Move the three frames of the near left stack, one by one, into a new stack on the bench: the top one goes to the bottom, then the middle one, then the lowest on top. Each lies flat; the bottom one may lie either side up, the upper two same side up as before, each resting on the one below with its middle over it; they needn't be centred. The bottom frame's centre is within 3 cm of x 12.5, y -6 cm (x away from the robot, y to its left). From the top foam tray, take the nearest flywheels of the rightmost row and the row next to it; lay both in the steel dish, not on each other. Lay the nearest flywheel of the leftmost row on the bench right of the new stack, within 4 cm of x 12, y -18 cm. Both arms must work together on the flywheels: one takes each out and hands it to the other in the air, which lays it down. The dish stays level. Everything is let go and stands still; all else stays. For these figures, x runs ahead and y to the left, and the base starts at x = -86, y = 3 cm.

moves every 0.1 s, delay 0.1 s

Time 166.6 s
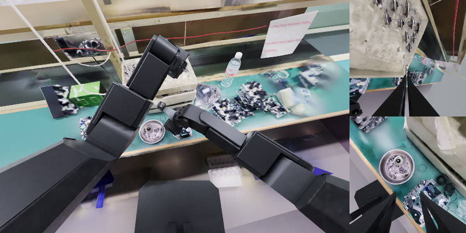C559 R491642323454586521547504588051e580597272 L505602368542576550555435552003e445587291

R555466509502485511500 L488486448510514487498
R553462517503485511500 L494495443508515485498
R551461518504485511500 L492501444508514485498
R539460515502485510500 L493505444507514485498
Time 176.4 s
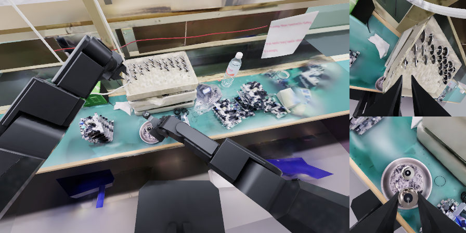C559 R472656321458587526553500585039e560604269 L440608366517592536560461570018e405573286

hold
hold
R499502499 L499502500499501501500
R498505499 L499505500498501502500
R497511498 L498509501497501503500
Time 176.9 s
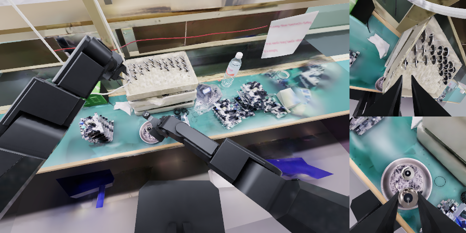C559 R472656321458587527553500585039e559604269 L440609366516592536560462570018e405573286

R497513498 L499511503497501503500
R499512498 L500508503498501503500
R500509498 L501505504
R501507499 L502502505
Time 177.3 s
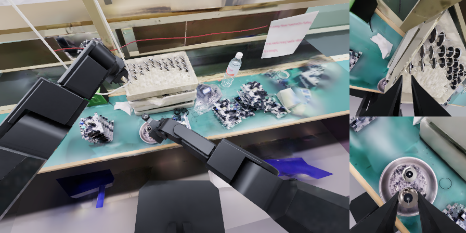C559 R471660321458587527553500585039e558604269 L440614366514594532561466571018e406573286

R500507499 L502503505
R500507499 L502504505
R500506499 L502506504
R501506499 L501505504
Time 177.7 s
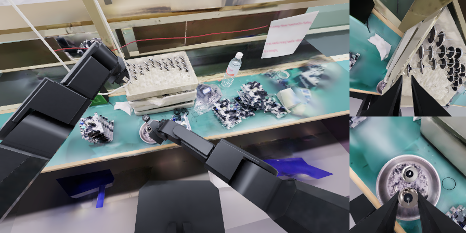C559 R471663321458587527554500584039e557604269 L441616367514594532563467571018e408574287

R500503499e501497505 L499501503
Re501497505 L498499502
L497498502
R504500503 L497498502
